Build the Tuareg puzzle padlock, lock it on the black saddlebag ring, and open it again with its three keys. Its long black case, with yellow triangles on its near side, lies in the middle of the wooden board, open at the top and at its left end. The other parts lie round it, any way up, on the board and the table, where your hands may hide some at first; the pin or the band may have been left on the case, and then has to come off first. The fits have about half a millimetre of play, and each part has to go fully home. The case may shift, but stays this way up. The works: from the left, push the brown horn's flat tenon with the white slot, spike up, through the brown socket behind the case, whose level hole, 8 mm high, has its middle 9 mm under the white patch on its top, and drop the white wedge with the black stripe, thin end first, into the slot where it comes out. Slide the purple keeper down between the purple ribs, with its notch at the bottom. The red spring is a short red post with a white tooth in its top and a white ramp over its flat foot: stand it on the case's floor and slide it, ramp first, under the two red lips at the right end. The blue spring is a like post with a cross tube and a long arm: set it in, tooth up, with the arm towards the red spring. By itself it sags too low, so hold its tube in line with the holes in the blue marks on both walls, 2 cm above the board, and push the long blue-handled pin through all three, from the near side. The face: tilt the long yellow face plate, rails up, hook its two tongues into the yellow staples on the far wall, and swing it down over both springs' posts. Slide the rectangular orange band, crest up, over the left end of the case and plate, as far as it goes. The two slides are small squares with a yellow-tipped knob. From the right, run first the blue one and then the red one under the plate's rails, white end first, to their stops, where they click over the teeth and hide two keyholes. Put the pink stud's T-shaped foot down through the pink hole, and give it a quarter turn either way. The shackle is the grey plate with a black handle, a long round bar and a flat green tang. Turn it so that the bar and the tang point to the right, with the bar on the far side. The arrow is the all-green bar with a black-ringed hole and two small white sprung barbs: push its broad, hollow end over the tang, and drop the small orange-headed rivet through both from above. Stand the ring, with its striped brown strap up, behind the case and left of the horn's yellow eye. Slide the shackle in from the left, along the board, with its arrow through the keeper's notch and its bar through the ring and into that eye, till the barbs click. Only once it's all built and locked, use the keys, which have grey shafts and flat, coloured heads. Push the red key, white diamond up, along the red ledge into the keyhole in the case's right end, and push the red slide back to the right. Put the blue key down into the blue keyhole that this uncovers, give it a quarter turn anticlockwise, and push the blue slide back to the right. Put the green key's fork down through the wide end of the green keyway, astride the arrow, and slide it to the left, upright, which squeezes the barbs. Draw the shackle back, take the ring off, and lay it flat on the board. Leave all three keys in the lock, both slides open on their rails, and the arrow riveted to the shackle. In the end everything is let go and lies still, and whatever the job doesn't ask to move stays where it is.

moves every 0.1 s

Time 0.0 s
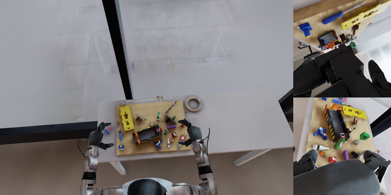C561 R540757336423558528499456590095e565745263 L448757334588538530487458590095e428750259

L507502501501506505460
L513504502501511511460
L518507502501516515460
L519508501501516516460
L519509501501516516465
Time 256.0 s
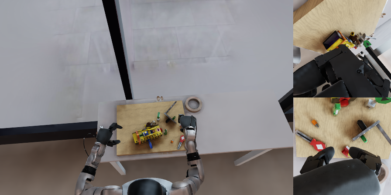C561 R545768349484598515482483597031e554748280 L458758333584552518515447584063e424743264

R511512513494503479500 L472495496490485487500
R508509509496502486500 L481496498494490491500
R507507508497502488500 L484498498495492492500
R505505508498501488500 L484499497495492493500
R505504509498501488500 L484501496494492493500
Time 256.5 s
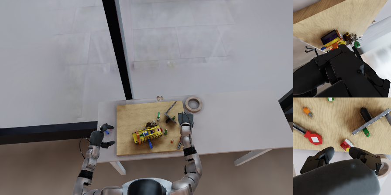C561 R548772353505600508481493598031e552746285 L450756332587541527494455589063e422743259

R505503508498501490500 L487500497495493494500
R504501506499501494500 L491501498496496497500
R503501506499501493500 L495502498498498499500
R503501507499501492500 L497503498
R504502508499501490500 L498503498
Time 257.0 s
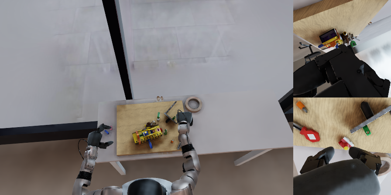C561 R549774355516599505481498598031e550744288 L447756332588538530488458590063e422742258

R505502508499502490500 L499503498
R504502508499501491500 L499503498
R503500506500501494500 L499502499
R502498503500500496500
R501497503
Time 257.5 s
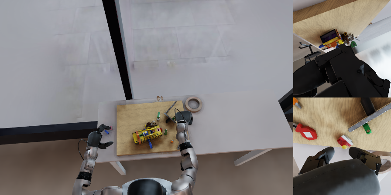C561 R550776356524597502482502598031e547743291 L447756332588538530488458590063e422742257

R500496503
R500496503
R500495503
R500497502
R500498501
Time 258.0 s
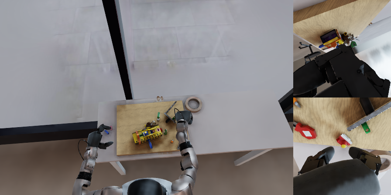C561 R550775357525597503482502598031e547743291 L447756332588538530488458590063e422742257

hold
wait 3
R501506501
R502511501
R502515501
R501514501
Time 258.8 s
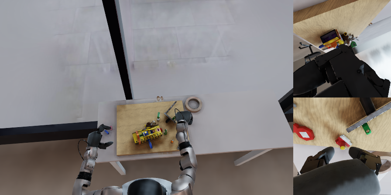C561 R551778357526596504482501598031e546743291 L447756332588538530488458590063e422742257

R501510501
R501509500
R500510500
R499510500
R500508500500500501487
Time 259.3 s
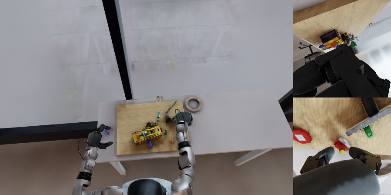C561 R551781358527596503482501598029e544743292 L447756332588538530488458590063e422742257

R500506499500500501487
R499503499500500501475
R498502500500500501481
R498502500500500501491
R499502499500500501493
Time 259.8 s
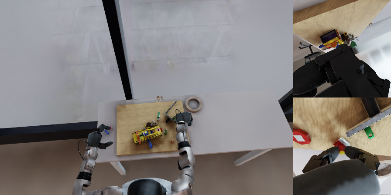C561 R551782358527596504482501598011e544743292 L447756332588538530488458590063e422742257

R499502499500500501493
R499502499500500501493
hold
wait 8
R500489499
R500476499
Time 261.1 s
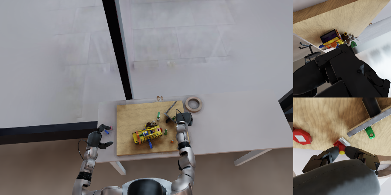C561 R552781357526597502482502598011e545743292 L447756332588538530488458590063e422742257

R499477501
R497484504
R499493503
R501494503
R501494503
R501494503
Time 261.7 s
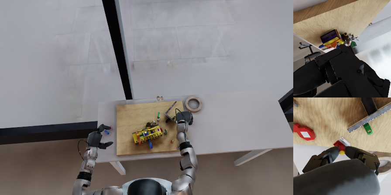C561 R551777357525597503482502598011e547743291 L447756332588538530488458590063e422742257

R500495503
R500496503
R501497502
R500498501
hold
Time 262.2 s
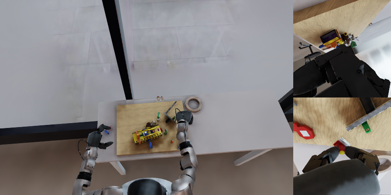C561 R551776357526597504482501598011e547742291 L447756332588538530488458590063e422742257

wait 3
R497479499500498501493
R493458498500495501493
R481459496500487501493
R470473493499481501493
R466484491499477501493
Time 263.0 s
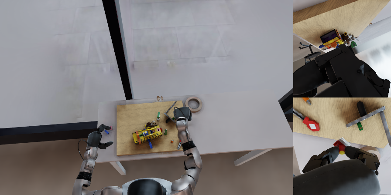C561 R545762357525596509467500595011e552740290 L447756332588538530488458590063e422742257

R467490490498477500493
R467493490498476500493
R467495490498477500493
R468495490498477500493
R468496490498477501493
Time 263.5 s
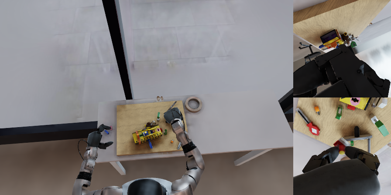C561 R532758353522596516437501578011e553739290 L447756332588538530488458590063e422742257

R468495491499476501493
R467495491499476501493
R468498491499476500493
R468501491499477500493
R476513493499482501493
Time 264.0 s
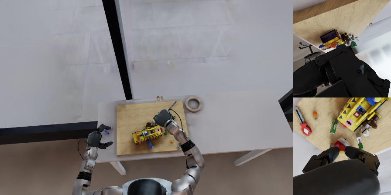C561 R519757349516596523415502552011e553738291 L447756332588538530488458590063e422742257

R484522495498489501493
R491525497498493501493
R495523497498496501493
R497516497498497501493
R498513498
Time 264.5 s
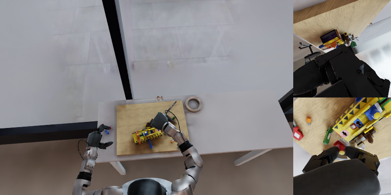C561 R515764348514596524410502543011e551739291 L447756332588538530488458590063e422742257

R499513499
R500513499
R500513498
R500512498
R500512498
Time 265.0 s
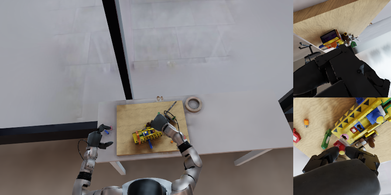C561 R515768348513596524409502542011e551740291 L447756332588538530488458590063e422742257

R500511499
R500508499
R500505498
R500504498
R500503498
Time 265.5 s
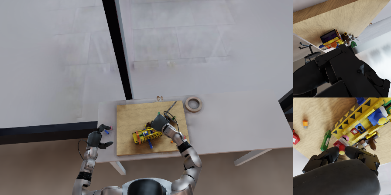C561 R515770348514596524409502542011e550741291 L447756332588538530488458590063e422742257

R500503498
R499502499
hold
hold
hold
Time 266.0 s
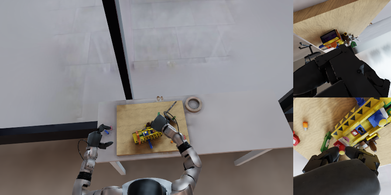C561 R515770348513596523410502543011e550741291 L447756332588538530488458590063e422742257

hold
R500502501500501501493
R500504501500502501493
R500503501
hold
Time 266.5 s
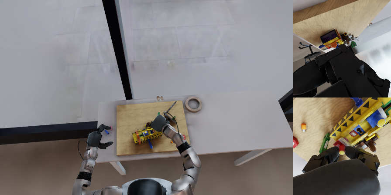C561 R514771348512597522410501544011e550741290 L447756332588538530488458590063e422742257

hold
hold
R501502500
R501504500
R501503500
hold
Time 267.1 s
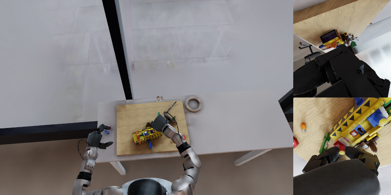C561 R515772348512597523410501544011e550742290 L447756332588538530488458590063e422742257

hold
hold
hold
R500502499
R500502499
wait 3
R499501499
R498500499
R497500499
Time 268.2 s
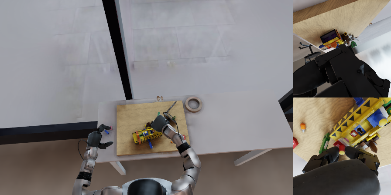C561 R515772348512597523410501545011e550742290 L447756332588538530488458590063e422742257

R496500498
R496500498
R496500498
R498500499
hold
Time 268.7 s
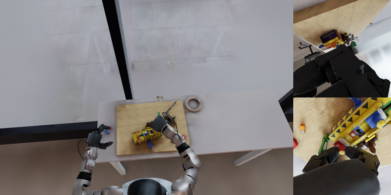C561 R514772348512597523410501545011e549742290 L447756332588538530488458590063e422742257

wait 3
R497499499
R496499499
R497499499
hold
hold
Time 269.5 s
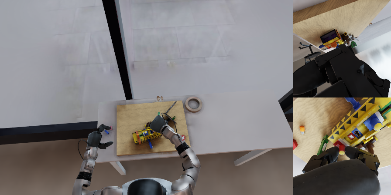C561 R513772347512597522410501544011e549742290 L447756332588538530488458590063e422742257

hold
R497499500501500500493
R494499500
R492499499
R492499499
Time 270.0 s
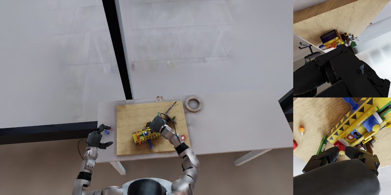C561 R512772347513596523411502545011e548743290 L447756332588538530488458590063e422742257

R493498498
R496499499
hold
R500499502
R501499501
R501499501
R501498502
R501499501
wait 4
R497499500
R494499499
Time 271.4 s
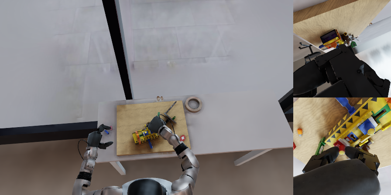C561 R510772347513597523410501544011e548743290 L447756332588538530488458590063e422742257

R492499498
R490499497
R493499498
R494499499
R496499499
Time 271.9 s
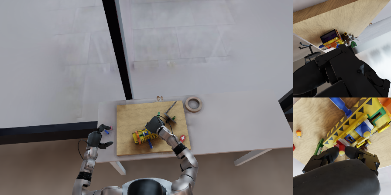C561 R508772346513596523411502545011e547744290 L447756332588538530488458590062e422742257

R497499499
R497499499
R497499500
R498499500
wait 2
R496500499
R493500498
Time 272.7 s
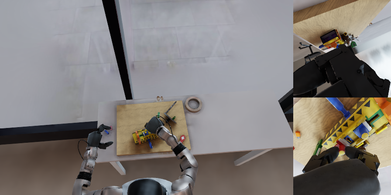C561 R507772346513597523410501544011e546744290 L447756332588538530488458590062e422742257

R494499498
R494499498
R493499498
R494500498
R496500499
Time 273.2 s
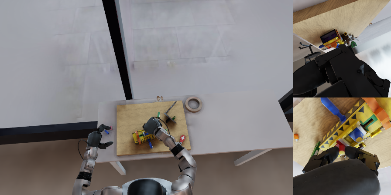C561 R504772345513597523410502544011e545745290 L447756332588538530488458590062e422742257

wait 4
R498500499
R498500499
R498500499
R498500499
hold
R498500499
R498501498
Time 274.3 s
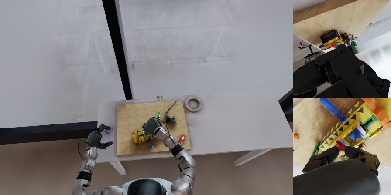C561 R504772345514596523411502545011e545745290 L447756332588538530488458590062e422742257

R499501499
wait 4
R499501499
R498501499
R499501499
R498501499
R498501499
R499501499
R499500499
R498500499
R498500499
hold
R500500499500499500523
R501501499500499500523
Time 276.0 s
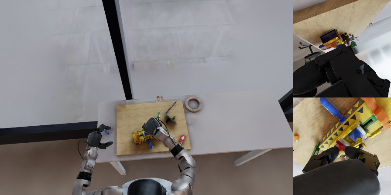C561 R504772345513596524410502544015e545745290 L447756332588538530488458590062e422742257

R501501499500499500516
R503501500500500500511
R504501500500501500508
R505501500499502499507
R505501500499502499506
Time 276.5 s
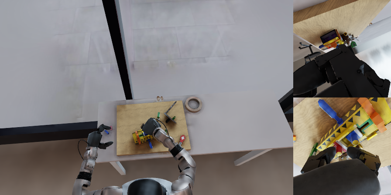C561 R502772344511596524409500542023e544745290 L447756332588538530488458590062e422742257

R506501501499502499505
R505501501500502499505
R504501501500501499505
R503500501500501499505
R502500501500501500505
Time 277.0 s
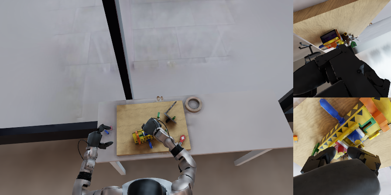C561 R503772344512596524410501544024e545745290 L447756332588538530488458590062e422742257

hold
hold
hold
hold
R500488499 L499505502497492499463
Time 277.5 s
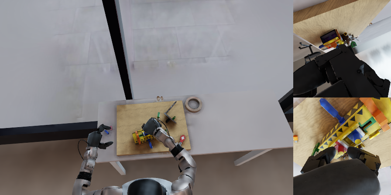C561 R504772344513596523410501544024e545745290 L447756332587538531487458590058e422743257

R500475497 L497510504495484497463
R504472494499503507534 L497514505493479496474
R509476494498506513534 L496514505493478496487
R515485493497509518527 L497515505493478496495
R517489494497511520518 L497516505493478495500
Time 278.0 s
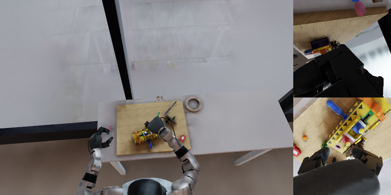C561 R509764342501598519415491553048e549746287 L445762334576537553457468584027e426747257

R517491494497511521512 L497515505493478495500
R517491496498511521509 L497514505493478496500
R518491496498511520507 L498514505492479496500
R518492495498511520506 L498515505492479496500
R518491495498511520505 L498515505493479496500
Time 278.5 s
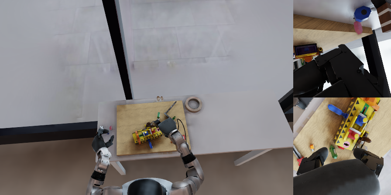C561 R517762340475596516433471568054e554749278 L443768337558538572429480567027e434754261

R518492495497511521505 L497514505493478497500
R518492495497511521505 L496514505492478497500
R519492495498511520500 L496515505492479497500
R518492495498511520500 L495515505492479498500
R518493494498511520500 L495514505493479498500
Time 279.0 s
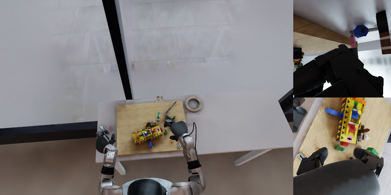C561 R527760337451585518457459580054e556752271 L442774340535542584409492541027e446759268

R518493494497511520500 L496514505493478498500
R519493494497511520500 L497514505493479498500
R517493495498510519500 L498512505493481499500e522496519
R514495495498508517500 L498510505494484499500
R511496496499506514500 L502509505495488498500
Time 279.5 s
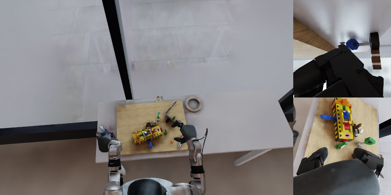C561 R535758335433570524483454587055e555754265 L438779342509550586401499511027e456759276

R507498497499504508500 L506505504497494498500
R506499497499503506500 L506501503
R505499497498503507500 L507497504
R506499496498504508500 L509496505501503501500
R506500496498504508500 L509496505502503501500
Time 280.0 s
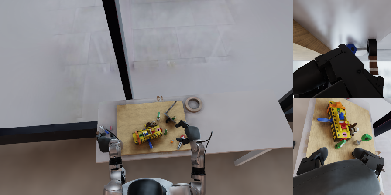C561 R538757335427563527494455589055e555754263 L438781342504552585400501505026e458758278

R506500495498504508500 L509496505502503501500
R503499496499502506500 L508496504501503501500
R500500497 L505497503
R498500498 L503499501
R498501498
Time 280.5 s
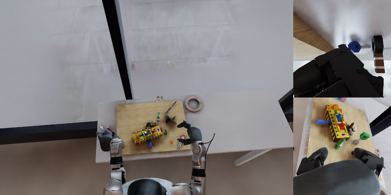C561 R540757334424558530501455589055e554755262 L440780343506551586400500507026e458758278

R498501498
R498501498
R498501498
R498501499
R498501499
